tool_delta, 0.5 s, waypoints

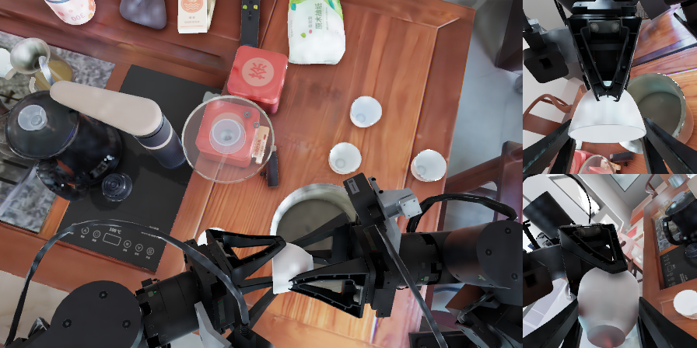R 44 398 -6, -100 2 -6, -3 71 70, 47. L 15 400 -7, 88 32 35, 3 69 -72, 59. Camera 630, 1 97 24, 100 -1 0

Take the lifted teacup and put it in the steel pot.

R497509477479498508493 L486491445505490492513
